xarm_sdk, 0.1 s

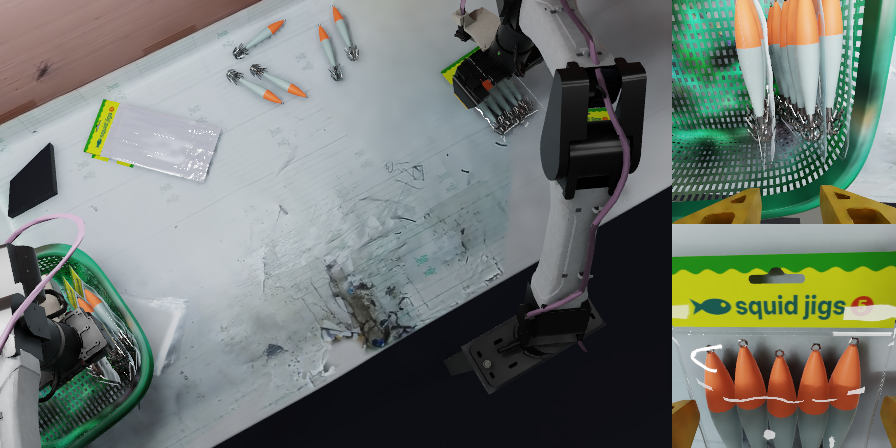R 382 -475 26, -1 3 -100, 13 -99 -3, 94. L 272 255 154, -3 -2 -100, 14 -99 2, 29. Camera 58 3 1059, 22 -12 -97, -49 -87 0
right.set_servo_cartesian([381.9, -475.2, 25.8, -178.3, 0.1, 7.3])
right.set_gripper_position(844)
left.set_servo_cartesian([271.9, 255.2, 154.2, 178.9, 1.9, 7.9])
left.set_gripper_position(263)

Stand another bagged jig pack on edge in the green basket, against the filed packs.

right.set_servo_cartesian([388.1, -465.8, 16.8, -180.3, -0.1, 7.4])
right.set_gripper_position(850)
left.set_servo_cartesian([274.7, 238.0, 163.4, 175.9, 2.4, 5.6])
left.set_gripper_position(261)
